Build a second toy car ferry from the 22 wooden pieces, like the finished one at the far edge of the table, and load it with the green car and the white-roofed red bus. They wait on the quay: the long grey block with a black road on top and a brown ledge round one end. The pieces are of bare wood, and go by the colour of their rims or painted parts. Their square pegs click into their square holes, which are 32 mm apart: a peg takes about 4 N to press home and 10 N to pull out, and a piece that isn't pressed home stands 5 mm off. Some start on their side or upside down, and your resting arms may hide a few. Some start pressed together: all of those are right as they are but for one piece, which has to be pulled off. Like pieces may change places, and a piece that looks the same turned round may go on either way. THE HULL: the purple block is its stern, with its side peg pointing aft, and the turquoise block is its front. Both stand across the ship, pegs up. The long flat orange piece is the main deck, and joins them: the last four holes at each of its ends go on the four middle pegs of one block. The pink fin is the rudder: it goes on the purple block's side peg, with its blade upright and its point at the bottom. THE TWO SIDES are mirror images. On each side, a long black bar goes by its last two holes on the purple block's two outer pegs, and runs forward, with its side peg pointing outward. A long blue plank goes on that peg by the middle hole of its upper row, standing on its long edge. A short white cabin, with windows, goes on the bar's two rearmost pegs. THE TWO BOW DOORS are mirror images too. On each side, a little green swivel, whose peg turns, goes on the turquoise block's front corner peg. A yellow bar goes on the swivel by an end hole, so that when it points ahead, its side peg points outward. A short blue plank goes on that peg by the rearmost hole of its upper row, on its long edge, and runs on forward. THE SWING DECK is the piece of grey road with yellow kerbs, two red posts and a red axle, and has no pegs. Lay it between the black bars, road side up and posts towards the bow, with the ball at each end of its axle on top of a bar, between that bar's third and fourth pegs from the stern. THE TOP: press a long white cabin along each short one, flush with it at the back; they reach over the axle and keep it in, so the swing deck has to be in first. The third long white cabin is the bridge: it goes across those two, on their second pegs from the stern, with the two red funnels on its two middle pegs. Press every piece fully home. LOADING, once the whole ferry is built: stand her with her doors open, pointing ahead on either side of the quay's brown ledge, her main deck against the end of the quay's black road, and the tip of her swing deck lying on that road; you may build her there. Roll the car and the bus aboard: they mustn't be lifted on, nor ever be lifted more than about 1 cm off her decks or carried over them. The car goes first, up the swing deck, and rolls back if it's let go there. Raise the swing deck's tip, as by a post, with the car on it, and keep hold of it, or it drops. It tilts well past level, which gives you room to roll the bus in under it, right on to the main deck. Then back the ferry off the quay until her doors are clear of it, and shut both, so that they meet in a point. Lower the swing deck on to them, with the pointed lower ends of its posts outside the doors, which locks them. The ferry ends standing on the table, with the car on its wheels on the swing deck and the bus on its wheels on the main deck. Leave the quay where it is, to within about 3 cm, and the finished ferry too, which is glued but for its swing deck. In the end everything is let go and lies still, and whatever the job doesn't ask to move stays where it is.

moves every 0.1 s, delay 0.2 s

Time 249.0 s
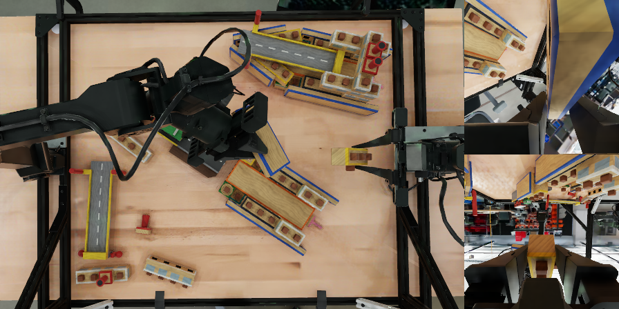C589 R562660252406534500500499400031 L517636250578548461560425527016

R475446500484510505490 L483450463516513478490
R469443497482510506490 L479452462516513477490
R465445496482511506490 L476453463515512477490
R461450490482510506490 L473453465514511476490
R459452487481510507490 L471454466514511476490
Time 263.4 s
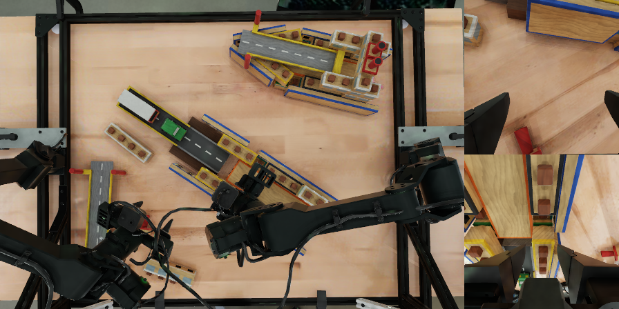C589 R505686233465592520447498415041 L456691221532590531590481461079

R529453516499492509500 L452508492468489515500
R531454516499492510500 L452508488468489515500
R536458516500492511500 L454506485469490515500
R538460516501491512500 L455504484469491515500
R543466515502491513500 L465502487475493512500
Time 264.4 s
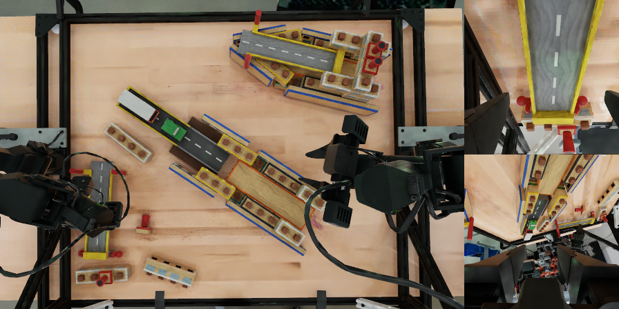C589 R542649249428569504479483404041 L421695212498589455600501498079

R542522506511491520500
R538530505513491521500
R525529502512493517500
R514523501510495513500
R505512500505498506500
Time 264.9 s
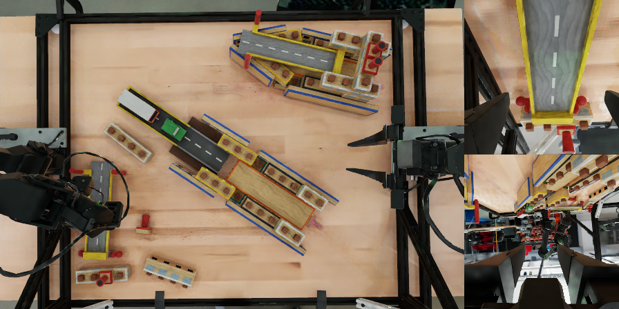C589 R562658252408540500499497400041 L421695212498589455600501498079

R501504500
hold
hold
hold
hold
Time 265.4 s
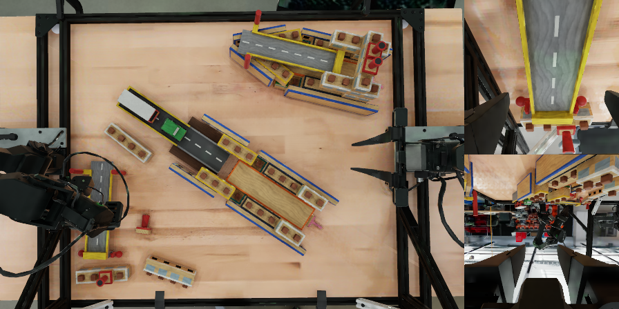C589 R563661253406534500500501400041 L421695212498589455600501498079

L500508496
L499517492
L499522489
L500522488
L500518490
L499515493
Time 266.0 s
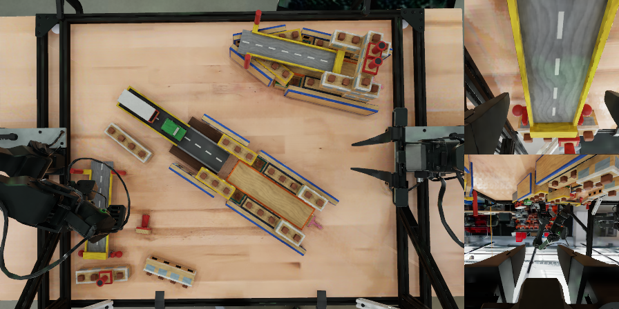C589 R563661253406534500500501400041 L421703208499589455600501498079

L499508497
L500503499
L500500500500500501460
L500500500500500501460
L500500500500500500460
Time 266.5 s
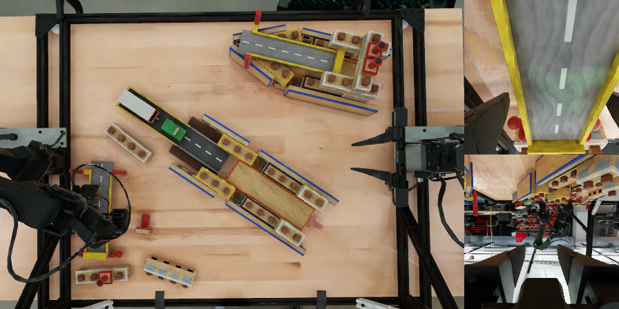C589 R563661253406534500500501400041 L421707207499589455600501499067

L500500500500500500460
L499500500500500500460
L500500500500500500460
hold
hold
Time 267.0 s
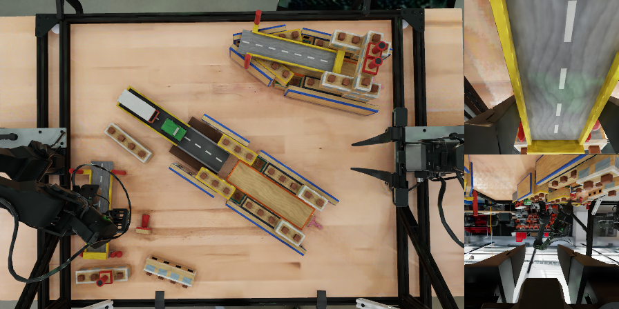C589 R563661253406534500500501400041 L421707206498589455600501499056

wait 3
L501485500
L502471500
L519461496500495500490
L535460492501490500490
L549460491501487499490
L553465494501485500490
L556468497501484500490
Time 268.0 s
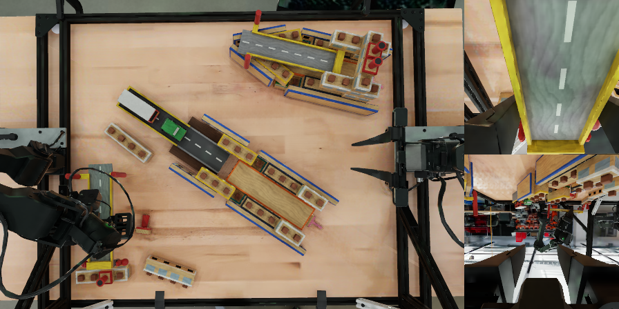C589 R563661253406534500500501400041 L433690204503590457599502510056

L557468499501484500490
L558471503501485500490
L559473506501484500490
L561479511501483500490
L562484514501483501490
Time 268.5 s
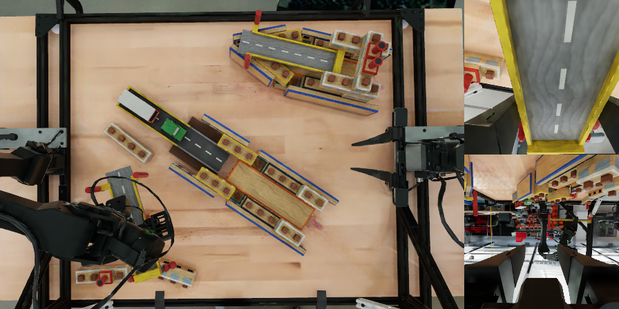C589 R563661253406534500500501400041 L462675205514591461593502537056

L562493519501483501490
L560497521501483500490
L558504526501483500490
L557507529500483500490
L555511534500483500490
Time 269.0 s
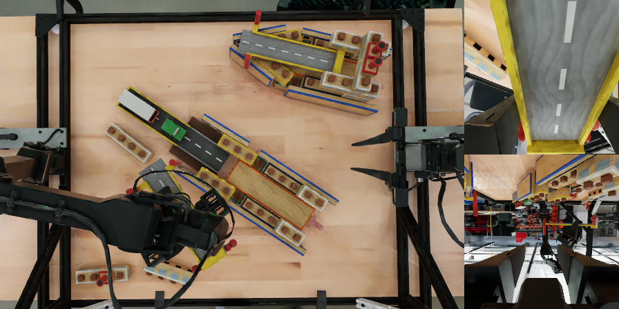C589 R563661253406534500500501400041 L493672215523592468578502563056

L553513536500483499490
L545516536501484500490
L540516534501486500490
L525519522500491500490
L512522510500496499490
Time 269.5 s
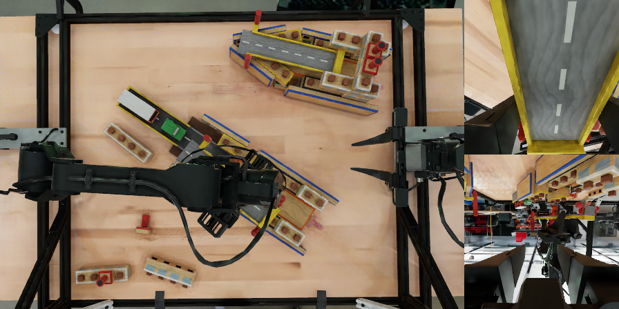C589 R563661253406534500500501400041 L517680233531593477557501582056

L503514502
L501503500
L500497500
hold
hold
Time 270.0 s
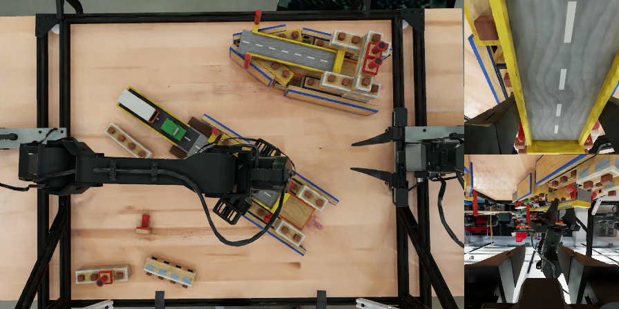C589 R563661253406534500500501400041 L519687235531592478555501584056

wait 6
L501502500
L501504501
L500505501500499501490
L500506501499499501490
L500506500499500499490
L500505500
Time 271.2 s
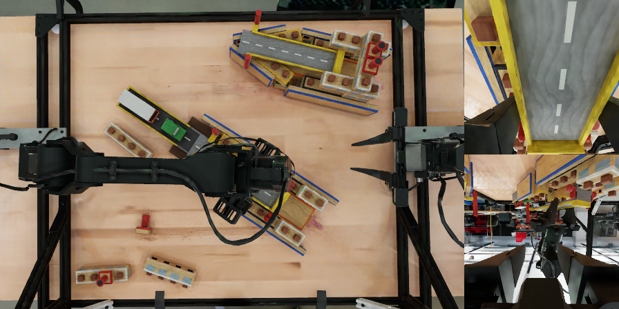C589 R563661253406534500500501400041 L519688236531592479554501584056

L499504499499501499490
L500503500499500499490
L500504500499500498490
L500506500498500498490
L500505500
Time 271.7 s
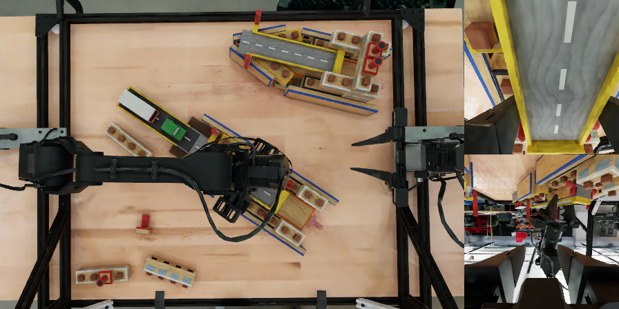C589 R563661253406534500500501400041 L519690236534591477554501584056

L500504500499500498490
L500504500
L500505500499500498490
L500504500498500498490
L500505500497500497490
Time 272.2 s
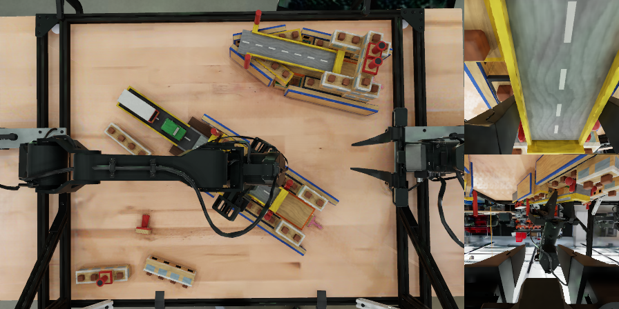C589 R563661253406534500500501400041 L519692236537590476554501584056

L500506500497500496490
L499505499497501496490
L500505500497501496490
L500504500497500496490
L500504499497500496490
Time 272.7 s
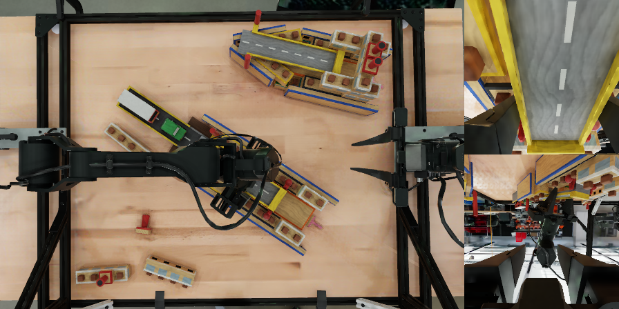C589 R563661253406534500500501400041 L519694236542586471554501584056

L500503499
hold
hold
hold
hold
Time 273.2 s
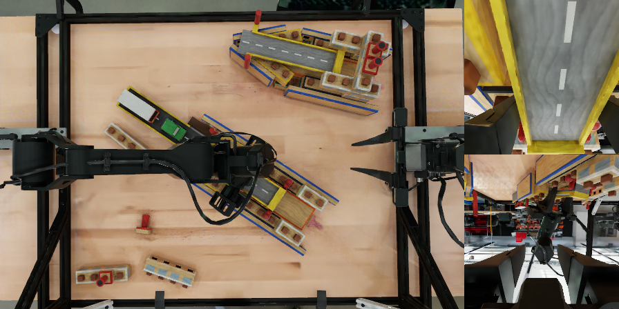C589 R563661253406534500500501400041 L519695236546584469554502584056

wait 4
L500501500500500500514
L500501501500500500513
L500500500500500500511
hold
hold
hold
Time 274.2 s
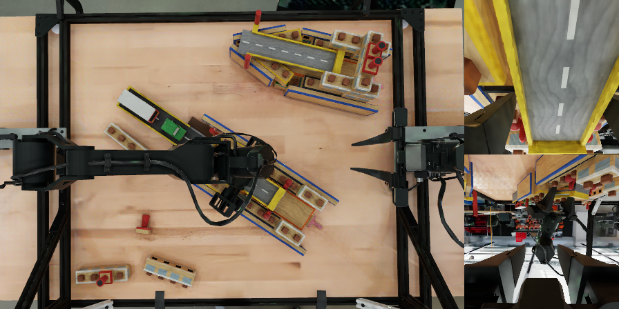C589 R563661253406534500500501400041 L519695235545584469554502584067

hold
L493489504
L487477509
L484477495507513498492
L484485479513525497492
L485493466517533497495
L486496465517534497500
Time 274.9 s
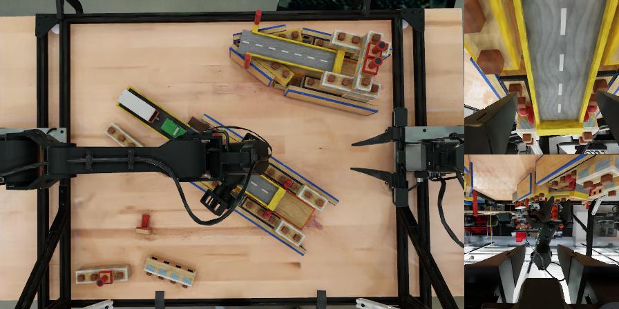C589 R563661253406534500500501400041 L514688233542585469567494574061

L486498465516535496500
L485499465516536496500
L484498466515537496500
L483498468515537496500
L481500469514537496500
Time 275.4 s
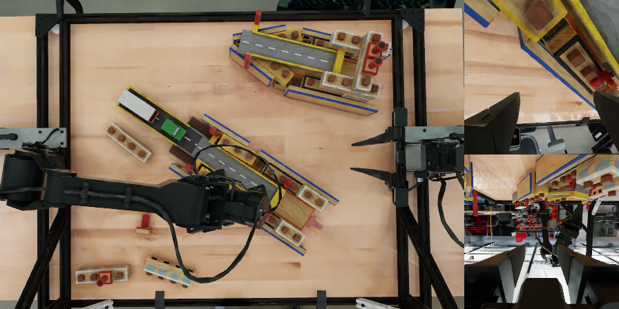C589 R563661253406534500500501400041 L507686216527592471596477517061

L479502470513537497500
L479503471512537497500
L478504472512537497500
L478507474511538497500
L478508474511538497500
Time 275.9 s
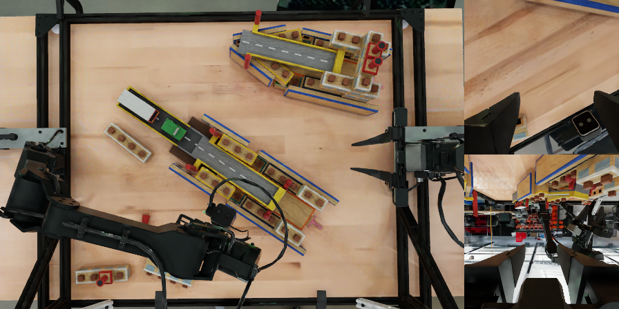C589 R563661253406534500500501400041 L497687200514596477583476450061

L477510476510538498500
L476511476510538498500
L476511478510538499500
L476511479510538499500
L475509480508539499500
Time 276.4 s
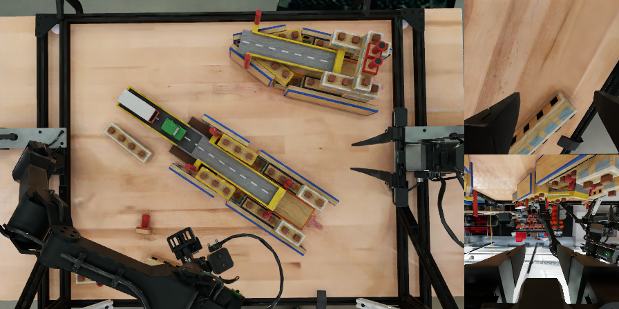C589 R563661253406534500500501400041 L485691188504599488533487406061

L475509481508539500500
L478508485507533500500
L482507488506527500500
L491504494503514500500
L498501498501504500500
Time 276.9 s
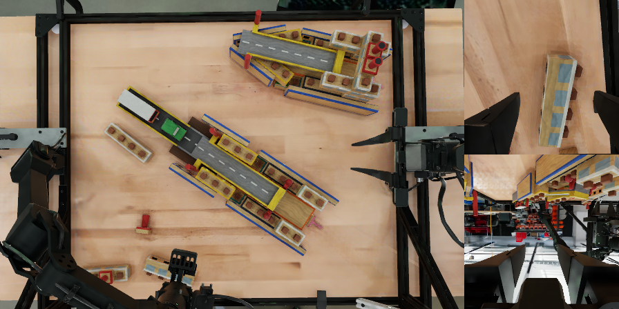C589 R563661253406534500500501400041 L473695179499600499473499404061

hold
hold
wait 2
L500509499
L501518500
L501524500
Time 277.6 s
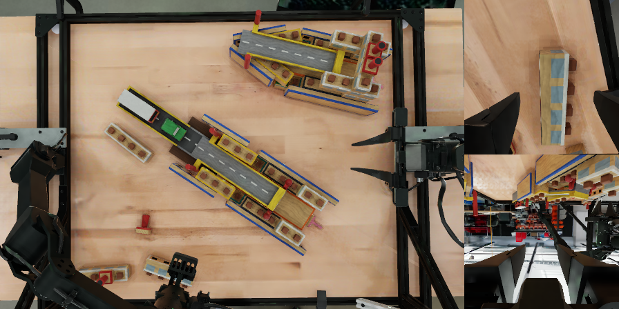C589 R563661253406534500500501400041 L473696179499600500469499405061

L500526500
L500521500
L500516500
L500509500
L500503500
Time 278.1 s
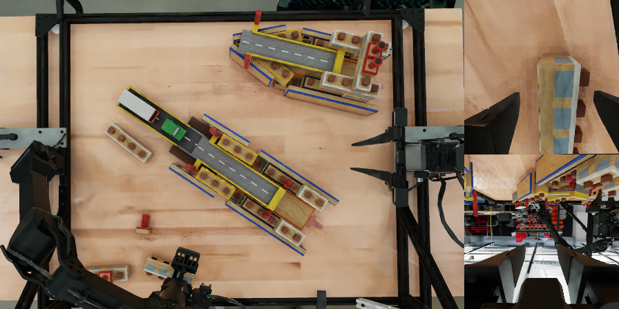C589 R563661253406534500500501400041 L473707179499600500469499405061

L500501500500500500460
L500500500500500500460
L500500500500500500460
L501500500500500500469
L500500500500500500469
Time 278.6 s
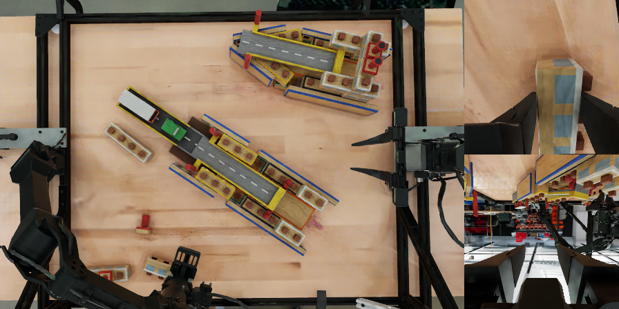C589 R563661253406534500500501400041 L473708179499600500469499405032

L500500500500500500469
hold
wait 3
R499491501493503496520 L500487501
R498480500487506493520 L501473501
R491467499479511488513 L518468509499491493490
